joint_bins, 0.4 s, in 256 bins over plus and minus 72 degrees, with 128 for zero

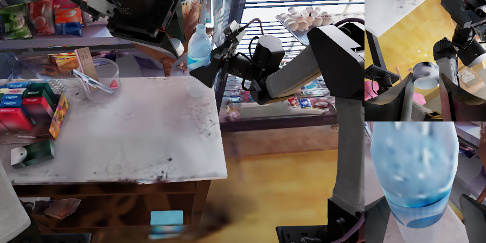R joints 14 127 63 67 -48 2, 483 -62 109, 47 88 3, 88 -47 -1, 87. L joints -41 105 126 -85 0 -103, 288 17 300, 33 -27 -90, 81 -41 42, 31. Camera -87 18 546, 62 -3 -78, -3 -100 2

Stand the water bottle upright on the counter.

129 129 130 127 129 128 254 128 128 128 128 128 128 0
